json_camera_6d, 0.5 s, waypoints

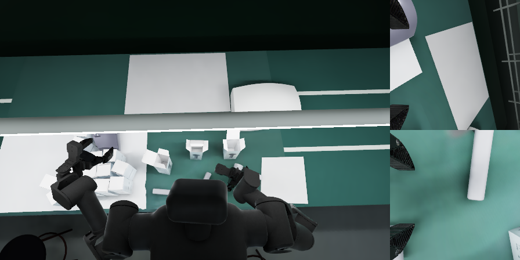R 189 289 1303, -17 29 94, 35 -87 33, 80. L -435 63 1078, 31 -50 81, 92 36 -13, 105. Camera 1362, 0 -36 -93
{"right": {"position": [0.189, 0.289, 1.303], "rotation": [-0.919, -0.391, -0.049, 0.354, -0.874, 0.333], "gripper": 0.080}, "left": {"position": [-0.435, 0.063, 1.078], "rotation": [0.225, -0.790, -0.570, 0.924, 0.359, -0.133], "gripper": 0.105}}

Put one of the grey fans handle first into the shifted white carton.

{"right": {"position": [0.225, 0.219, 1.285], "rotation": [-0.911, -0.404, 0.083, 0.412, -0.890, 0.197], "gripper": 0.080}, "left": {"position": [-0.435, 0.063, 1.078], "rotation": [0.225, -0.790, -0.570, 0.924, 0.359, -0.133], "gripper": 0.105}}
